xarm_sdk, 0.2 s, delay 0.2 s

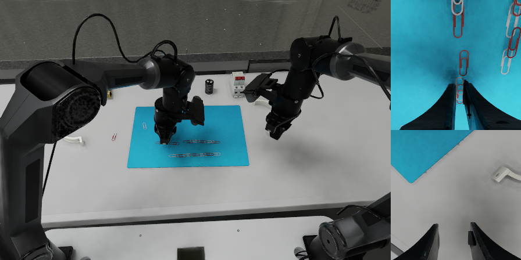R 260 -222 99, -3 0 -100, 75 -66 -2, 26. L 309 59 29, 0 11 -99, -100 3 1, 9. Camera -148 -5 596, 64 -2 -76, -4 -100 0
right.set_servo_cartesian([260.4, -221.9, 99.4, -178.8, 1.3, 48.8])
right.set_gripper_position(221)
left.set_servo_cartesian([309.3, 59.5, 28.9, 179.7, 6.4, -91.5])
left.set_gripper_position(73)

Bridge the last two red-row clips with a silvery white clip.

right.set_servo_cartesian([260.2, -221.8, 99.3, -178.7, 1.3, 48.9])
right.set_gripper_position(227)
left.set_servo_cartesian([308.9, 58.7, 20.9, 179.6, 6.4, -91.5])
left.set_gripper_position(0)
